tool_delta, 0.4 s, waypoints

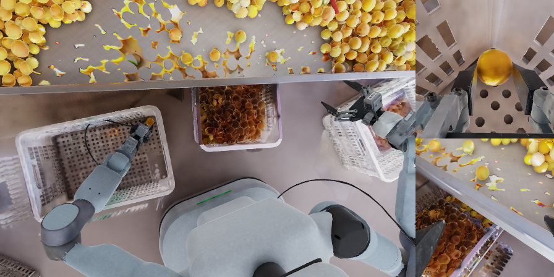R 521 787 143, -54 59 60, 73 -3 68, 101. L -89 1280 62, 37 71 60, 85 0 -53, 35. Camera 1318, 15 99 -1, 99 -15 0

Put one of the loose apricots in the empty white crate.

L504500513499501500495
